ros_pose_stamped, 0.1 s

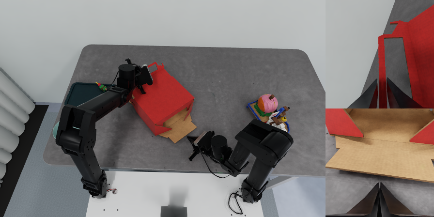R 237 -73 10, 60 67 -44, 74 -67 0, 0. L 506 155 178, 89 -26 -38, -45 -35 -82, 9. Camera -137 34 872, 53 2 -85, 3 -100 -1
right_pose: {position: {x: 0.2368, y: -0.0732, z: 0.0102}, orientation: {x: -0.776, y: -0.343, z: -0.484, w: 0.215}}
right_gripper: {position: 0.0000}
left_pose: {position: {x: 0.5065, y: 0.1546, z: 0.1778}, orientation: {x: -0.642, y: 0.525, z: -0.514, w: 0.219}}
left_gripper: {position: 0.0088}

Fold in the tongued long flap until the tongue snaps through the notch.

right_pose: {position: {x: 0.2555, y: -0.0688, z: 0.0222}, orientation: {x: -0.767, y: -0.328, z: -0.509, w: 0.211}}
left_pose: {position: {x: 0.5065, y: 0.1546, z: 0.1777}, orientation: {x: -0.642, y: 0.525, z: -0.514, w: 0.218}}
left_gripper: {position: 0.0000}
